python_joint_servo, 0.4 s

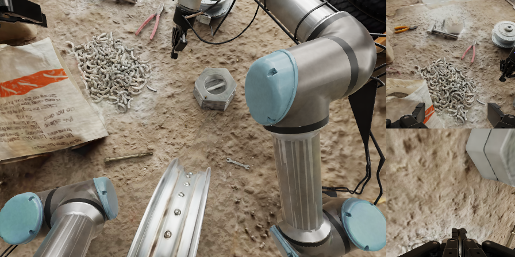R joints 111 -39 52 -80 -62 -87, 570 83 104, -50 31 -81, -86 -28 42, 5. L joints -75 -54 -112 -74 82 -168, 382 343 450, 51 0 -86, 1 -100 1, 88. Camera 72 3 770, 29 0 -96, 2 -100 0
right.servo_j([1.943, -0.679, 0.904, -1.392, -1.080, -1.510])
right.gripper.move(0.005)
left.servo_j([-1.313, -0.942, -1.952, -1.295, 1.436, -2.924])
left.gripper.move(0.088)

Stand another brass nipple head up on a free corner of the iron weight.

right.servo_j([1.867, -0.605, 0.778, -1.074, -0.904, -1.905])
right.gripper.move(0.000)
